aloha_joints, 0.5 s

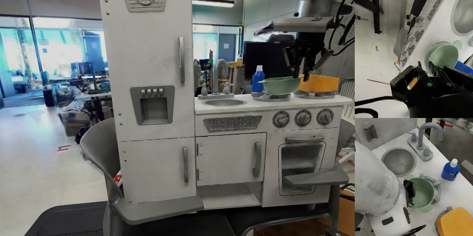R joints 6 29 -23 -99 8 138 57, 702 -181 174, 22 -11 -97, 94 27 18, 30. Camera 211 407 215, 92 -30 -24, -32 -95 -5
[0.109, 0.508, -0.394, -1.723, 0.148, 2.406, 0.990, 0.34]

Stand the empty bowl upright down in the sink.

[0.087, 0.548, -0.374, -1.690, 0.167, 2.417, 0.966, 0.33]
